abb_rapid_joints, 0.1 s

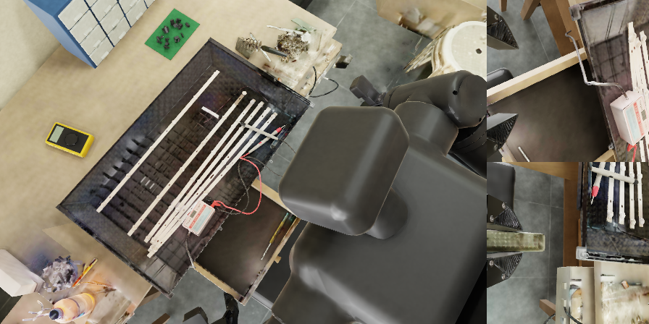R joints 60 -5 -28 -127 -10 34 35, 108 -354 72, 48 20 -85, 8 -98 -19, 27. L joints 88 63 19 -128 44 7 6, 116 303 95, 40 -31 -87, -44 -89 12, 79. Camera 125 142 1173, 14 -20 -97, -82 -57 0
T_ROB_R: MoveAbsJ [60.2,-5.4,-28.3,-126.7,-10.2,34.0,34.8], vmax, fine, tool0;
T_ROB_R: g_MoveTo 26.9;
T_ROB_L: MoveAbsJ [88.1,63.3,18.9,-128.4,44.0,7.3,6.2], vmax, fine, tool0;
T_ROB_L: g_MoveTo 79.3;

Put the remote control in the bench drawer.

T_ROB_R: MoveAbsJ [65.5,-9.4,-18.9,-127.7,-5.8,27.5,32.3], vmax, fine, tool0;
T_ROB_R: g_MoveTo 0.0;
T_ROB_L: MoveAbsJ [88.8,64.8,31.1,-129.8,42.4,15.1,1.0], vmax, fine, tool0;
T_ROB_L: g_MoveTo 88.4;
